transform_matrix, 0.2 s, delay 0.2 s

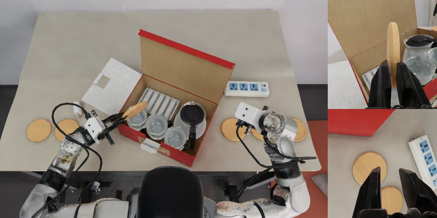R 322 -227 156, 49 32 -81, 86 -35 38, 21. L 284 155 203, 64 -77 -5, -76 -61 -24, 7. Camera -6 5 876, 43 4 -90, 6 -100 -1
right matrix: 0.165 0.856 0.490 0.322 0.877 -0.355 0.324 -0.227 0.451 0.376 -0.809 0.156; gripper: 0.021
left matrix: -0.153 -0.756 0.636 0.284 -0.190 -0.609 -0.770 0.155 0.970 -0.238 -0.050 0.203; gripper: 0.007

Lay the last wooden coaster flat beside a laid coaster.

right matrix: 0.135 0.910 0.392 0.323 0.813 -0.328 0.481 -0.156 0.566 0.254 -0.784 0.160; gripper: 0.019
left matrix: -0.422 -0.701 0.576 0.239 -0.360 -0.453 -0.815 0.206 0.832 -0.551 -0.061 0.204; gripper: 0.000
